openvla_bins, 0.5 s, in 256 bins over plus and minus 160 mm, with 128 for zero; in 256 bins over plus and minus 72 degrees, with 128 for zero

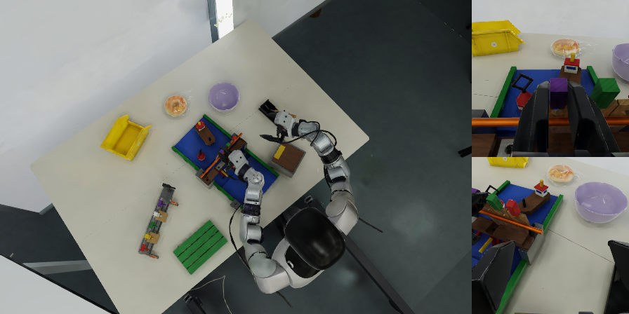R 112 -116 1131, -86 -16 49, 32 -91 26, 82. L -56 -21 1153, -73 -60 32, 68 -70 25, 13. Camera 1215, 0 -30 -95

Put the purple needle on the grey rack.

128 128 128 128 128 128 255 127 113 79 124 133 127 0
